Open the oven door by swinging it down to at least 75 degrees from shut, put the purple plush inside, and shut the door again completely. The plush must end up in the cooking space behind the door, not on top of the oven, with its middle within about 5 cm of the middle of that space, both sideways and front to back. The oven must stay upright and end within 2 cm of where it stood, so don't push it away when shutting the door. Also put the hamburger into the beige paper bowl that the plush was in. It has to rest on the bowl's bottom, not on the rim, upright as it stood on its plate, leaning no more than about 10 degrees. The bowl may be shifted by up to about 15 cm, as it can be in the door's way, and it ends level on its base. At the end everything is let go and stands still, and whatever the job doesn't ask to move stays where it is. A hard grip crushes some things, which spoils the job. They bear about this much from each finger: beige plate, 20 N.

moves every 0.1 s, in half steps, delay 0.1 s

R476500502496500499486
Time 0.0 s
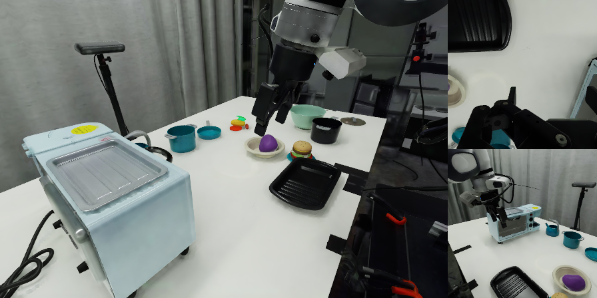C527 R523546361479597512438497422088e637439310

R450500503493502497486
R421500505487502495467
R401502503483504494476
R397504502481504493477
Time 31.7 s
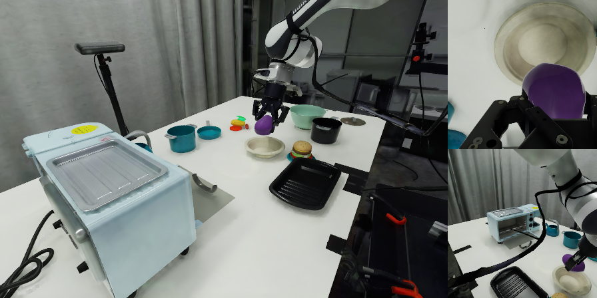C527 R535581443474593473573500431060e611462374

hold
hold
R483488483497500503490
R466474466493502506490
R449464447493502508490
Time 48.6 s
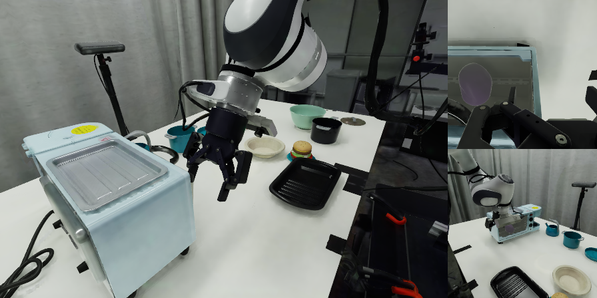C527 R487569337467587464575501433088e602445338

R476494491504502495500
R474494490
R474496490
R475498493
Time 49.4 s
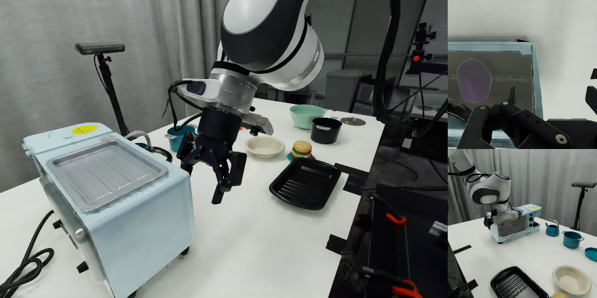C527 R485568335468588466574501433088e600445337

R483502500
R483502500
R485500499
R489500496
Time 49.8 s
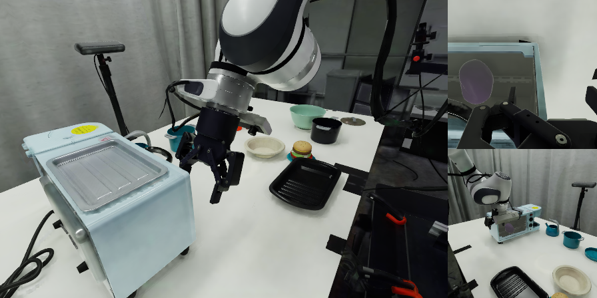C527 R484569335468589466574500433088e600446338

R492498493
R493498491
R495496490
R495496490
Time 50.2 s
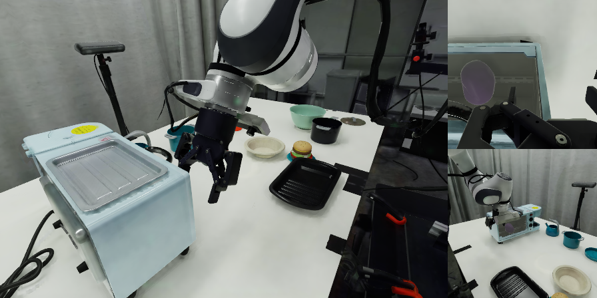C527 R483569336468588466574500432088e599446339

R515490510504500495500
R536486529506502489500
R558488551511506481500
R580490571514508473500
R591492581518510470500
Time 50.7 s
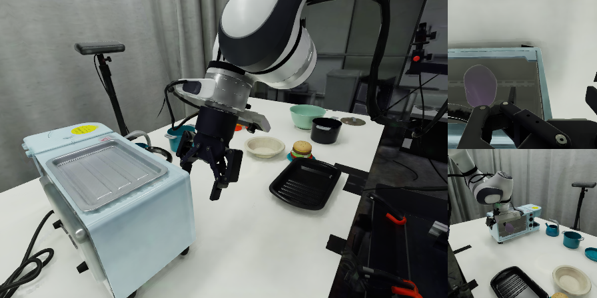C527 R486569340472591469572498431088e600446339

R578492561514508475500
R580494560515510476500
R586500562517510472500
R595504572518512468500
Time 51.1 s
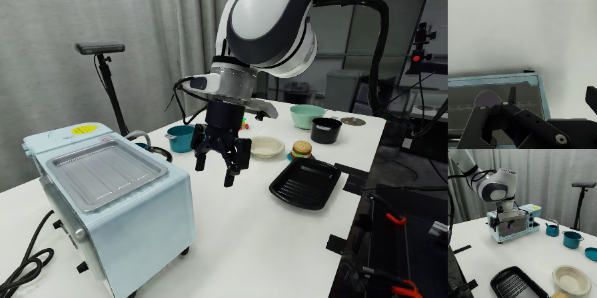C527 R493569350481595476569496428088e602445337

R583502559516510474500
R584500561516512474500
R588500563516512474500
R595502572519512471500
